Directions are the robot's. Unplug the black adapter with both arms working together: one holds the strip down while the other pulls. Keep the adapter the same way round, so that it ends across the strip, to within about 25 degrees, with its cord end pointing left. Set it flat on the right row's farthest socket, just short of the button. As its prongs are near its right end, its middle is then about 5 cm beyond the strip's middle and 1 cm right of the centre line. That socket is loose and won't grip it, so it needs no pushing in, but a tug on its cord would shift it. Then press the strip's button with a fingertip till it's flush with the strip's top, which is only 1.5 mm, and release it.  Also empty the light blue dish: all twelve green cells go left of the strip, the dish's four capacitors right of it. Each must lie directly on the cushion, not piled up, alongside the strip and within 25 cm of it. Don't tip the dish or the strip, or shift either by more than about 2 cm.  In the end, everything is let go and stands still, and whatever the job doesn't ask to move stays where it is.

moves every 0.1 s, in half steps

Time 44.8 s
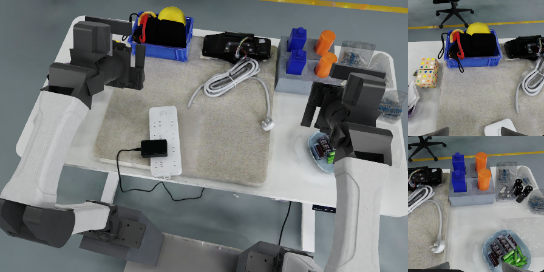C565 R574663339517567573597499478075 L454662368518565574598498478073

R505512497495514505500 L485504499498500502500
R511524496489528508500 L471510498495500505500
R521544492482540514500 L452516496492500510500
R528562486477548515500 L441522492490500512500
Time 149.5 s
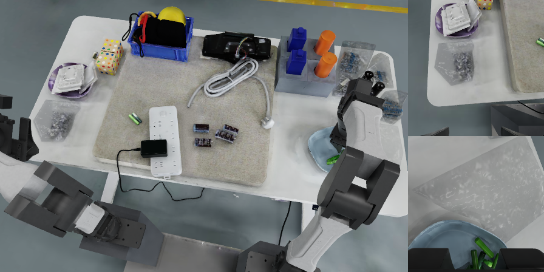C565 R607716337540591503574469440016 L388678324514582555598499478073

R496540493487500505500
R496538493489500504500
R496538493489500504500
R500500500500500500500
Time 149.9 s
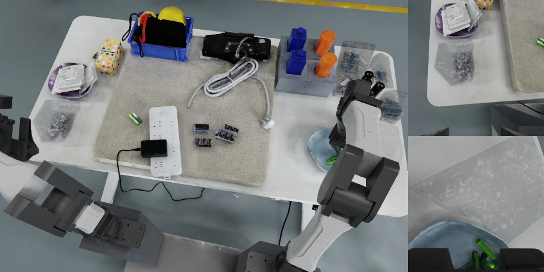C565 R607717337540592502574469440016 L388678324514582555598499478073

hold
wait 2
R500502500500500500484
R500502500500500500484
R498504500500500500494
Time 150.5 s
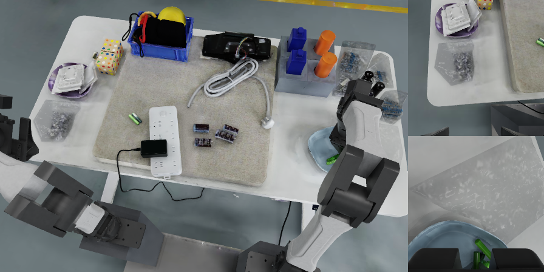C565 R607717337540592502574469440006 L388678324514582555598499478073

R498506500498500500495
R498506498498500500495
R498498500500500500495
R498490500502500500495
R498476502507500496495
R501462504513500495495
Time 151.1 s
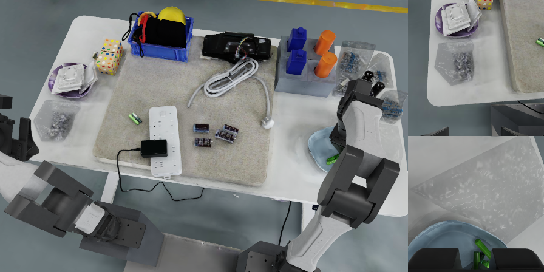C565 R607716337541591503574469440006 L388678324514582555598499478073

R496444501517500494495
R492434500520500496495
R477434488520494506495
R463440477518490517495
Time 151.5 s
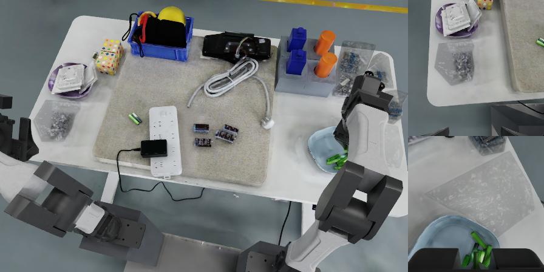C565 R606705337542590514574476438006 L388678324514582555598499478073

R452448465514486526495
R444454458512482530495
R442460457510480531495
R440466457511480532495
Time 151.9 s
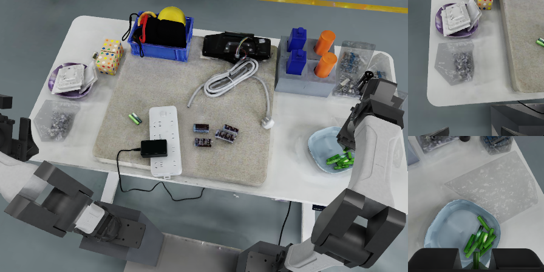C565 R600696332530592527580491441006 L388678324514582555598499478073

R455480470505484525495
R470496482499490516495
R480508490494494511495
R486512491493496507495
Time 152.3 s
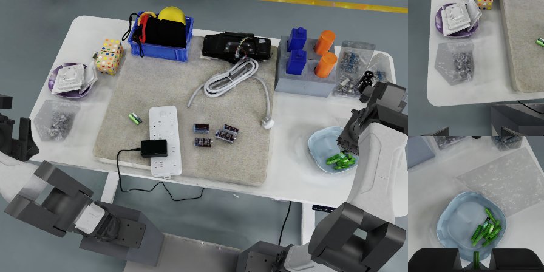C565 R596693330522592531583499444006 L388678324514582555598499478073

R490512492493498506495
R493512493493498504495
R493510493495498503495
R493510493495498503495
R493510493495498503495
R494510493495498503495
R494510493495500503495
R494510493495500503495
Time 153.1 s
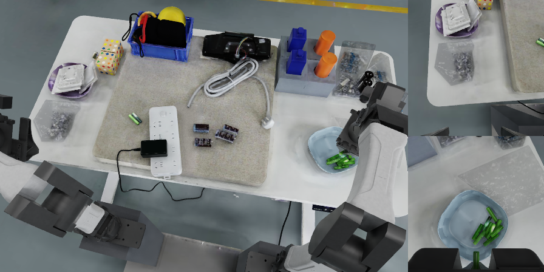C565 R596693329521593531584499445006 L388678324514582555598499478073

R494508493495500503495
R494508493495500503495
R494508493495500503495
R497508495
R497508495
R497508496
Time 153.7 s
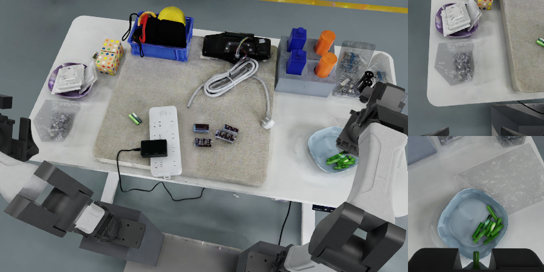C565 R595693329521593531584499445006 L388678324514582555598499478073

R497508496
R498508498
R498508498
R498508498
R498508498
R498508498
R498506498
R500506498
R500506498
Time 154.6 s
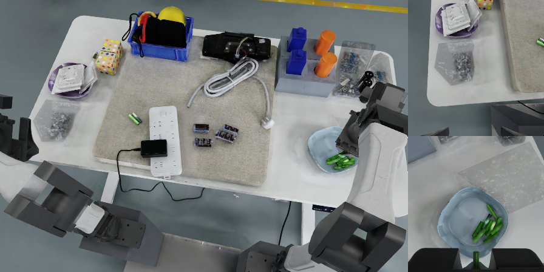C565 R595693329520593530584499445006 L388678324514582555598499478073

R500506500
R500506500
R476504513500492500495
R454502524502484502495
R434500534504478501495
R423494541508476500495
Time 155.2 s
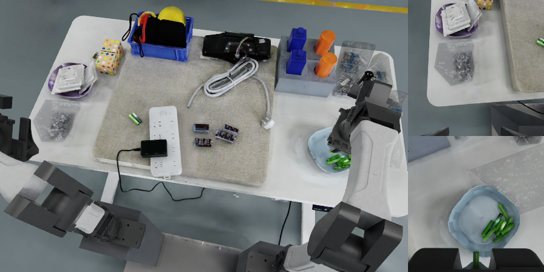C565 R588694331517593531588500453006 L388678324514582555598499478073

R423490544510478500495
R426486546513480501495
R426484548515480501495
R425482552516480501495
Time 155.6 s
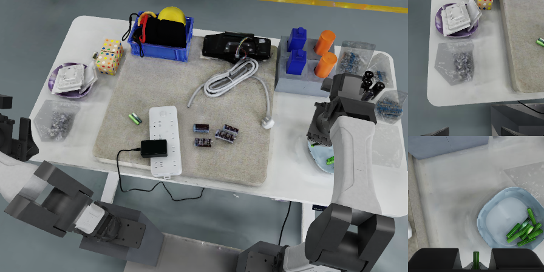C565 R575694336512593535594501466006 L388678324514582555598499478073

R425478554516480501495
R424476559516480501495
R425474561519480502495
R425476562519480502495
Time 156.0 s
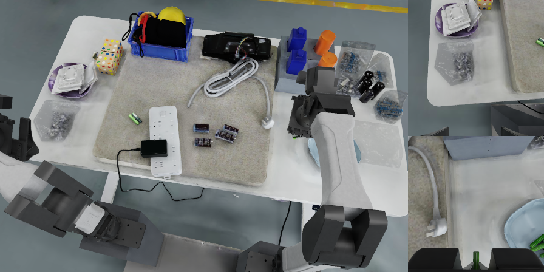C565 R563692342506592540598503479006 L388678324514582555598499478073

R423476561517480503495
R423474561517480503495
R419470552517480503495
R417468542517480505495
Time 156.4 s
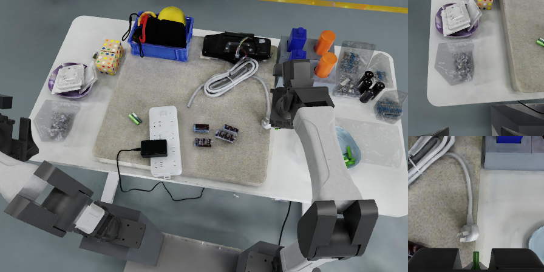C565 R550691347500590544600504492006 L388678324514582555598499478073

R415470532517480505495
R412472528515480505495
R410476527515480503495
R408476529515480505495
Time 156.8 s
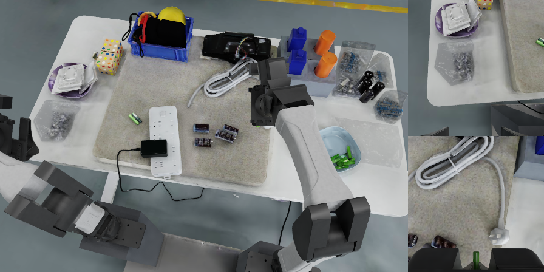C565 R537688348493588547600505506006 L388678324514582555598499478073

R408478529517480505495
R410480529517480505495
R410478529517480505495
R408478529517480505495
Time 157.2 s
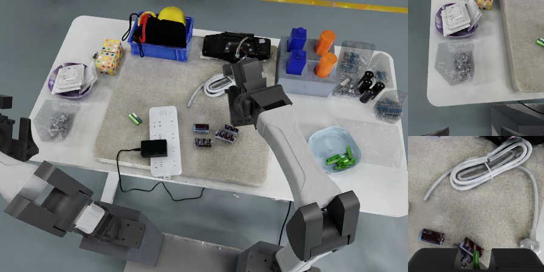C565 R523688349486586549598505519006 L388678324514582555598499478073

R408476531517480505495
R408476529517480505495
R406478530517478505495
R406478528517478505495
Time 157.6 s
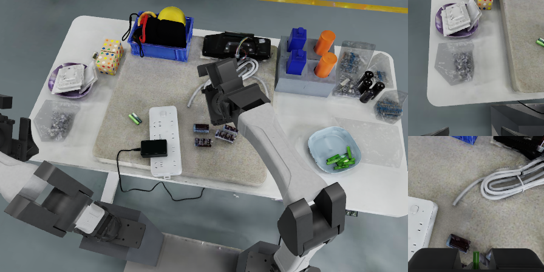C565 R509687350478584550595506531006 L388678324514582555598499478073

R406478528517478503495
R406478528517476503495
R405478526515476505495
R407478523515476505495
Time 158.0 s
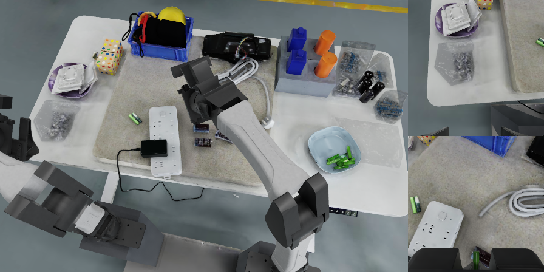C565 R495686352471582550590505543006 L388678324514582555598499478073

R407478523515476505495
R402480520515476505495
R400480519515474505495
R400480519515474505495
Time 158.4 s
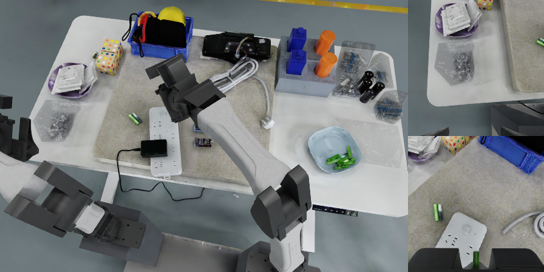C565 R481685353464579550584503555006 L388678324514582555598499478073

R402482518513474505495
R403482516513474503495
R406488511511474502495
R407494507511474502495
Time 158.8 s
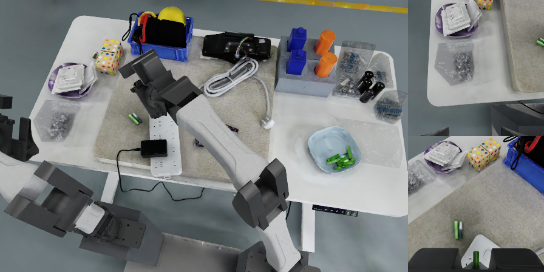C565 R465683356456575550576501565006 L388678324514582555598499478073

R413508502508476500495
R415520501506478499495
R421538502504484497495
R427550505502490498495
